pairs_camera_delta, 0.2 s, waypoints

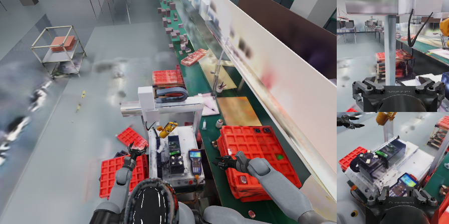R 301 315 1027, -49 13 86, 69 -55 47, 39. L -221 240 1231, 20 -56 80, 98 14 -14, 102. Camera 1282, -2 -64 -76

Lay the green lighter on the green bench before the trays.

R: position x=-45 y=-22 z=+46 rotation rx=-0.2 ry=-5.5 rz=-6.7 grip=-1
